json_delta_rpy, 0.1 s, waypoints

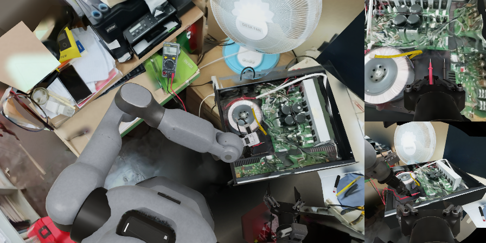R 304 -339 150, 79 18 -58, 25 -97 4, 90. L 433 -212 -3, 32 -37 -87, -75 -66 0, 11. Camera 128 -28 1255, 22 10 -97, 40 -92 0

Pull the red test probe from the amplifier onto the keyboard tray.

{"left": {"rotation": {"roll": -0.6, "pitch": 0.3, "yaw": 0.4}, "grip": 0.00}}
